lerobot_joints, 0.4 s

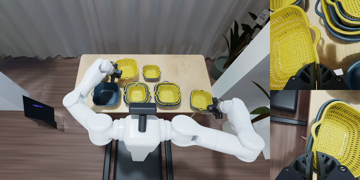R joints -26 20 -5 -96 2 -27 43, 254 -524 89, 28 20 -94, 95 8 30, 5. L joints 33 -44 -29 -81 2 12 -68, 516 166 114, 20 -39 -90, -94 17 -29, 2. Camera -193 31 1240, 46 0 -89, 1 -100 0
{"right_j1.pos": -25.6, "right_j2.pos": 19.8, "right_j3.pos": -5.2, "right_j4.pos": -95.6, "right_j5.pos": 2.0, "right_j6.pos": -26.7, "right_j7.pos": 43.1, "right_grip.pos": 6, "left_j1.pos": 33.0, "left_j2.pos": -43.6, "left_j3.pos": -29.3, "left_j4.pos": -80.5, "left_j5.pos": 2.3, "left_j6.pos": 11.7, "left_j7.pos": -68.2, "left_grip.pos": 2}

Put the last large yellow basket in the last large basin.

{"right_j1.pos": -25.5, "right_j2.pos": 20.4, "right_j3.pos": -4.5, "right_j4.pos": -95.8, "right_j5.pos": 2.6, "right_j6.pos": -27.1, "right_j7.pos": 44.8, "right_grip.pos": 21, "left_j1.pos": 30.3, "left_j2.pos": -39.1, "left_j3.pos": -31.4, "left_j4.pos": -86.5, "left_j5.pos": 0.0, "left_j6.pos": 14.0, "left_j7.pos": -72.6, "left_grip.pos": 0}
